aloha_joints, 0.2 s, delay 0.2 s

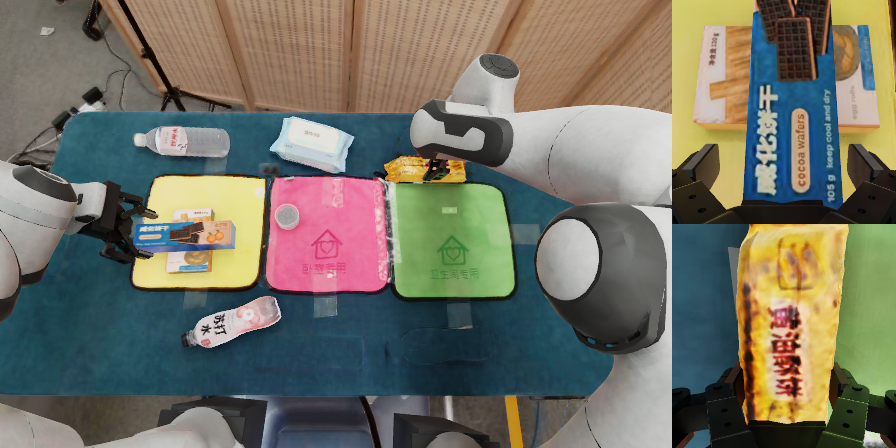R joints -13 39 18 -103 -4 140 43, 650 -186 37, -2 14 -99, -99 -11 0, 52. L joints 16 17 17 -136 -42 131 104, 403 428 55, 7 -48 -88, -99 -15 0, 85. Camera 153 -4 850, 37 3 -93, 9 -100 0
[0.286, 0.289, 0.290, -2.380, -0.735, 2.279, 1.812, 1.00, -0.227, 0.687, 0.311, -1.794, -0.077, 2.442, 0.759, 0.62]

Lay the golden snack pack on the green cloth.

[0.259, 0.141, 0.301, -2.411, -0.637, 2.216, 1.681, 1.00, -0.220, 0.676, 0.306, -1.796, -0.080, 2.437, 0.775, 0.15]
